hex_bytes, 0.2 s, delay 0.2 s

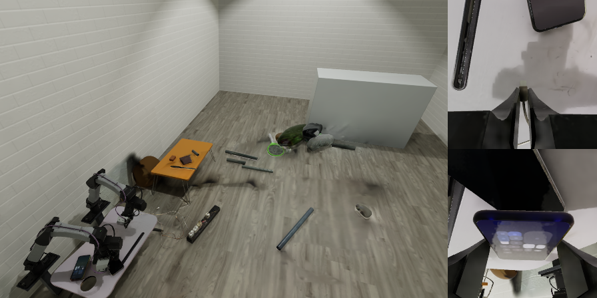R -691 1291 780, -11 99 11, -97 -8 -25, 82. L -639 1252 939, -25 80 -54, -96 -28 2, 9. Camera 1611, 0 56 83, 100 0 0

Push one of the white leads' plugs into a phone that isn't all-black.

8357FC8188077F688B3C982F7F38527FB7F7803FFF
